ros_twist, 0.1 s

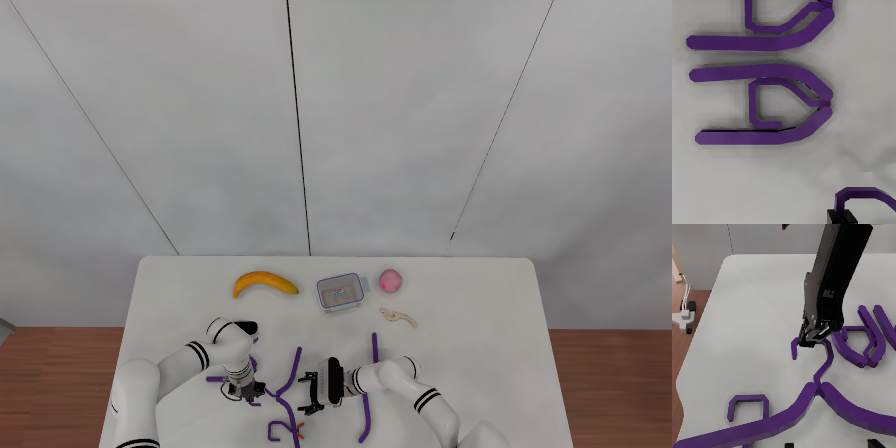R 314 42 63, 0 67 -74, 100 1 1, 64. L 308 177 63, -18 -2 -98, 0 -100 2, 5. Camera 67 -22 1351, 50 -1 -87, -1 -100 1

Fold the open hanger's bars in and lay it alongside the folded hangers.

right_twist: {linear: {x: 0.003, y: 0.004, z: 0.011}, angular: {x: 0.00, y: 0.00, z: 0.00}}
right_gripper: {position: 0.064}
left_twist: {linear: {x: 0.000, y: 0.000, z: 0.000}, angular: {x: 0.00, y: 0.00, z: 0.00}}
left_gripper: {position: 0.000}
